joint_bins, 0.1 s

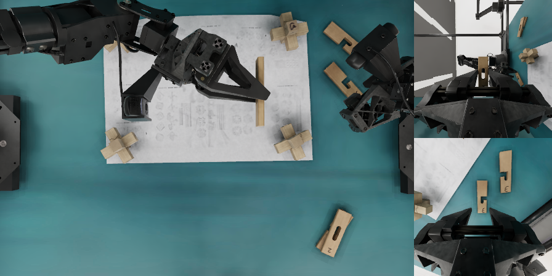R joints -25 -17 68 -14 25 36, 102 -289 32, 18 17 -97, 67 -75 0, 48. L joints 26 19 20 -113 64 -135, 68 -59 233, -50 -87 0, 0 0 -100, 27. Camera -4 6 698, 2 0 -100, 1 -100 0

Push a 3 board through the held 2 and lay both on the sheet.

128 131 129 125 124 131 192 128 128 128 128 128 128 0
